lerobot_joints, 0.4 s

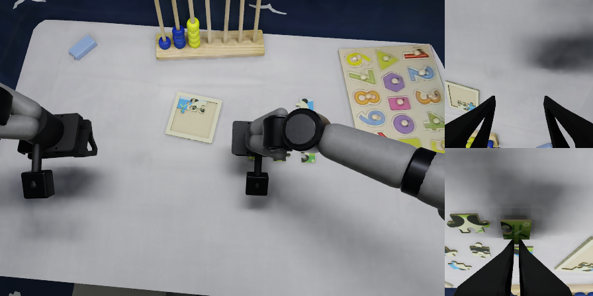R joints -51 29 -75 -91 -63 -21 -59, 439 -29 22, 27 -1 -96, 4 100 0, 6. L joints -36 70 -34 -97 -63 -75 -33, 381 311 124, -1 -17 -98, 0 98 -17, 60. Camera 163 34 777, 33 1 -94, 1 -100 -1
{"right_j1.pos": -51.1, "right_j2.pos": 28.9, "right_j3.pos": -75.0, "right_j4.pos": -91.3, "right_j5.pos": -62.7, "right_j6.pos": -20.5, "right_j7.pos": -59.3, "right_grip.pos": 6, "left_j1.pos": -36.4, "left_j2.pos": 70.1, "left_j3.pos": -34.0, "left_j4.pos": -97.1, "left_j5.pos": -62.6, "left_j6.pos": -75.4, "left_j7.pos": -32.7, "left_grip.pos": 67}

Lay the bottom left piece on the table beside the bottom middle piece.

{"right_j1.pos": -50.4, "right_j2.pos": 28.7, "right_j3.pos": -75.2, "right_j4.pos": -91.1, "right_j5.pos": -64.2, "right_j6.pos": -20.8, "right_j7.pos": -58.0, "right_grip.pos": 1, "left_j1.pos": -36.4, "left_j2.pos": 70.1, "left_j3.pos": -34.0, "left_j4.pos": -97.1, "left_j5.pos": -62.6, "left_j6.pos": -75.4, "left_j7.pos": -32.7, "left_grip.pos": 66}
